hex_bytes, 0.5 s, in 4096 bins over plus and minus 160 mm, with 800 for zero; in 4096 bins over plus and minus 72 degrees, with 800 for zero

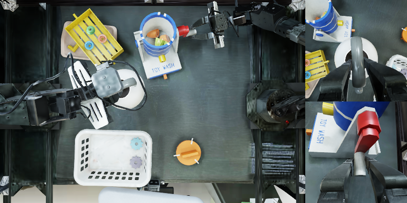R 146 763 260, -86 50 -11, -24 -22 95, 17. L -91 549 41, 52 82 24, 42 0 -91, 19. Camera 870, 1 100 1, 100 -1 0

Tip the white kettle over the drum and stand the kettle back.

800800800800800800FFFE7B61CA049608EA67EFFF
